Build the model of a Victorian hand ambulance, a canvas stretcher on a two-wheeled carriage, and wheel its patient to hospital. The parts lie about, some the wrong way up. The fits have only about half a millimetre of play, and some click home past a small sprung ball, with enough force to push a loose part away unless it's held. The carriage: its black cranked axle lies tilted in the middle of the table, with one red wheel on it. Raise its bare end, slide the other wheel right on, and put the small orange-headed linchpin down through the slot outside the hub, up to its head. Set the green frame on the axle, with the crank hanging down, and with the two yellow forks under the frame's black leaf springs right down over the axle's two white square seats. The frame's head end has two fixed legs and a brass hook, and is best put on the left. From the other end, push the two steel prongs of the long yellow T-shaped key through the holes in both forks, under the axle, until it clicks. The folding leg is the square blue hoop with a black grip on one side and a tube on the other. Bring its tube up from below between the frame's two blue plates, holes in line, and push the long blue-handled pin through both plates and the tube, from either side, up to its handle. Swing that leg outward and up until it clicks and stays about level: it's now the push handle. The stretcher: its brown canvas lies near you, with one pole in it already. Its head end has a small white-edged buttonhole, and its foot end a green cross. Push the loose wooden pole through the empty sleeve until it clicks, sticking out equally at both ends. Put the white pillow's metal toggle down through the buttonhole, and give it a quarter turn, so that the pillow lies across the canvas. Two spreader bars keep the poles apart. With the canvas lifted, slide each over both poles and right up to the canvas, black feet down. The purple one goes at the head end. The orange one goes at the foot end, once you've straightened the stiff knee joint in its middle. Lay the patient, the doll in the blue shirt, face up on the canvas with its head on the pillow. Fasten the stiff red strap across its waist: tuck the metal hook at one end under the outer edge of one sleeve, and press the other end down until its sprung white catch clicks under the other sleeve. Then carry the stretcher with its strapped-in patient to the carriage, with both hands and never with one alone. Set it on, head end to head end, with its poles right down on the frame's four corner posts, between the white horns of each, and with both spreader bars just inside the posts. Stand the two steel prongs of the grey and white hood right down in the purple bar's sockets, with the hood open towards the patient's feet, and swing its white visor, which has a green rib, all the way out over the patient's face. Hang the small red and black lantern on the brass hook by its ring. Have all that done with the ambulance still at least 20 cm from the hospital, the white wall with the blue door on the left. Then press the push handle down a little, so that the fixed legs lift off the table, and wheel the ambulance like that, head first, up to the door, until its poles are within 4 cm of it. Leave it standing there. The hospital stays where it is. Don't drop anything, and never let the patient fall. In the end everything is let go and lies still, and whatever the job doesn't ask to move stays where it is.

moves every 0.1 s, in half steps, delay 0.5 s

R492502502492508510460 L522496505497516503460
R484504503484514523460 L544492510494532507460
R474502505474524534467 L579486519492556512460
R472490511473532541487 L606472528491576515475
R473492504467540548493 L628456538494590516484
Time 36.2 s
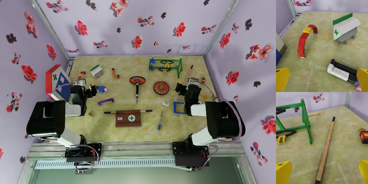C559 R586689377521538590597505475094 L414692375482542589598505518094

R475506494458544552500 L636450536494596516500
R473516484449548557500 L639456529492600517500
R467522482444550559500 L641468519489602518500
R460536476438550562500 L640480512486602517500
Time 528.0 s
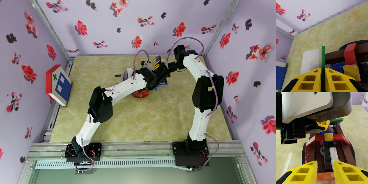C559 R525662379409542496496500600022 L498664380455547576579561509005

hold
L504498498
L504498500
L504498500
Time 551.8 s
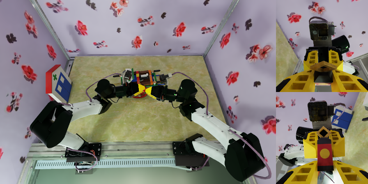C559 R513642336402504520510594533019 L512642339599488508492407464019

hold
R500500500501500502540
R500500500501500502540
R500500500501500502540
R500504500498500501536
R500508500496500500531
R500510500496500500514
R500510500
R500510500
R500512500
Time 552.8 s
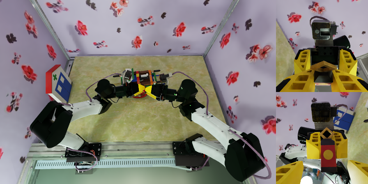C559 R513641336402502520509593535079 L513642339599489508492407464019

R500512500
R500512500
R522510496
R544508491
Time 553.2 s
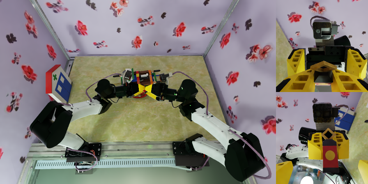C559 R513641336402501520508593535092 L512642339599489508492407465019

R561506507505504491500 L478504499503500503490
R566500523512506488500 L454508497504500505490
R553504544515508480500 L442512498514500511490
R542502558520510476500 L441516501524500518490
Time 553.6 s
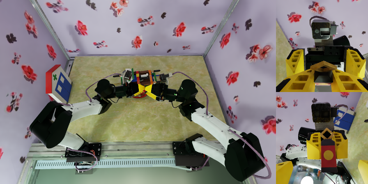C559 R514642336402502520509594533092 L512642339599489508492407465019

R530500561520508476500 L455518499525502521490
R532510565521510473500 L461528496528504527490
R536514569522512472500 L461536496528506531490
R537512567521514473500 L462536500527504529490
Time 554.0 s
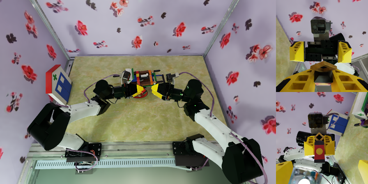C559 R523644341404505527515592535092 L507643339599490510494407464019

R543514568522514470500 L462530500529506529490
R548516570522512466500 L463522502533506529490
R548516566520510467500 L466512503532506527490
R553522566521510464500 L463510502534506526490
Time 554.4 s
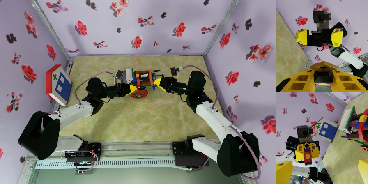C559 R528644352407513534527586543092 L500644339599499512505413451019

R553526562520508462500 L461512501534506526490
R550524556516506464500 L461514501529508524490
R554528554516502459500 L456514505532508527490
R557534553516498458500 L451514507535510528490
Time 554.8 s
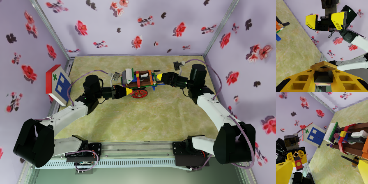C559 R534646363412521542542577549092 L494649340598512514518421441019

R551530543512498464500 L459508506532510522490
R551538538510492460500 L449514513534512522490
R551542534511488457500 L439518521536514525490
R541532527510488465500 L448512522529514520490
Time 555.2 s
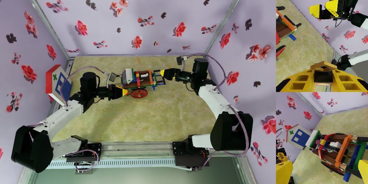C559 R541650373418530548555564554092 L488652341596524517529434431019

R539534517506486466500 L452518529525520515490
R531534510505484467500 L452528531519524513490
R534532515505482467500 L444528541520524510490
R532536512505478467500 L442524542521526508490
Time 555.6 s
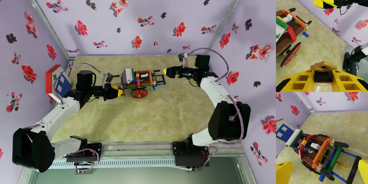C559 R549655382424541550565548559092 L479655344592534522537452421019

R529538506503476468500 L443520539520528504490
R528538503502474471500 L445520539519528502490
R522538496500472471500 L447526538518528501490
R522538494499470474500 L452534535517528499490
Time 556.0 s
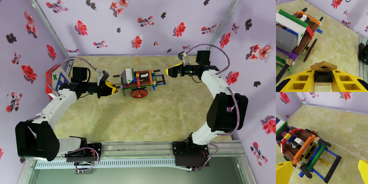C559 R554661388429551548568532566092 L468660353587543522538469413019

R518536492499470474500 L454536534514526496490
R514534487498468477500 L466550531513522494490
R512534483496466478500 L473560528509518491490
R509532481495466480500 L482568524509516491490
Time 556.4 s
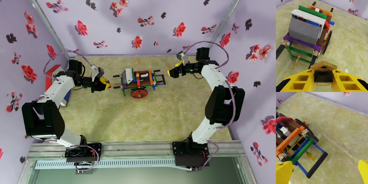C559 R557666391432560543564519575092 L458665363586548519530483406019

R505534478494466483500 L488574527508514490490
R503532472494464483500 L491576528508512490490
R500532471492464484500 L491578533510510489490
R497532470493460485500 L497576537512508488490
